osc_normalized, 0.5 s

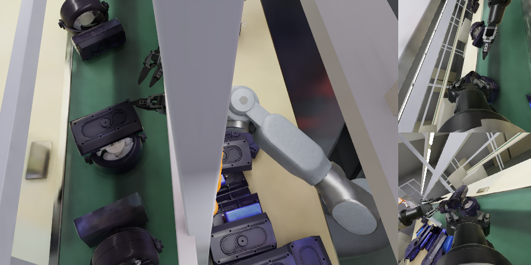R 688 -197 152, 58 75 -32, 48 -63 -61, 81. L 703 -84 216, 86 -37 -35, -43 -18 -88, 23. Camera 593 441 992, -5 -47 -88, -99 11 0

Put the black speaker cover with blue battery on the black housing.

[0.000, 0.000, 0.000, 0.000, 0.000, 0.000, -0.60, -0.015, -0.008, 0.001, 0.000, 0.000, 0.000, 0.55]
